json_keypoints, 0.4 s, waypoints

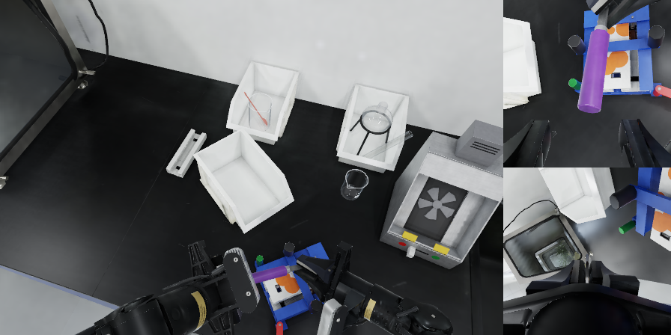R 370 -49 169, 31 89 -32, -53 -11 -84, 3. L 293 56 215, 53 -30 -79, -74 -62 -27, 43. Camera 171 -8 790, 51 16 -84, 30 -95 1
{"right": {"points": [332.0, -155.9, 207.5, 375.8, -47.3, 178.6, 363.6, -49.9, 159.4]}, "left": {"points": [228.5, 91.4, 310.0, 269.2, 36.2, 206.6, 316.0, 75.1, 223.6]}}

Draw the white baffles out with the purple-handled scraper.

{"right": {"points": [332.0, -155.9, 207.5, 375.0, -47.5, 177.4, 364.4, -49.8, 160.6]}, "left": {"points": [212.6, 110.3, 280.9, 274.6, 32.2, 207.0, 315.7, 79.4, 219.1]}}
